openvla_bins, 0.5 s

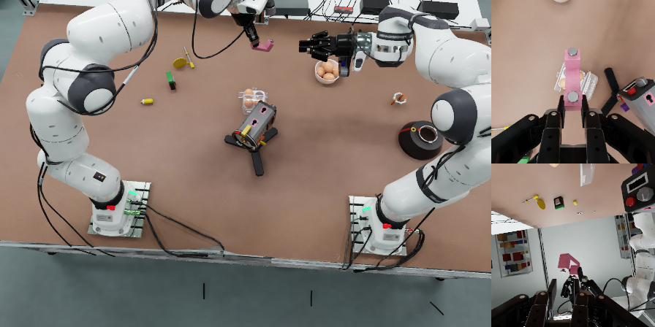R 201 -415 1132, -99 -4 16, -11 85 -51, 28. L 30 -426 1115, 27 32 91, 31 87 -39, 22. Camera 1276, 1 -36 -93

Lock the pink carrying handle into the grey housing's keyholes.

128 128 128 128 128 128 80 125 127 128 118 126 116 1
